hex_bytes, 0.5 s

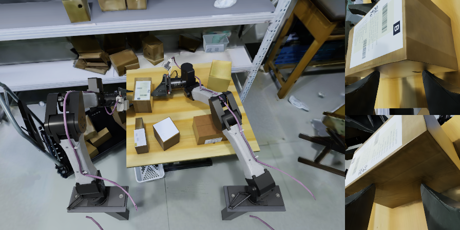R -97 785 653, -100 5 -7, -1 68 73, 62. L -200 782 618, 90 31 32, -1 72 -69, 59. Camera 849, 0 84 55, 100 0 0

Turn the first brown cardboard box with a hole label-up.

8AF82A66B79F83F86D4DC7B96BD6F386374389B4FC
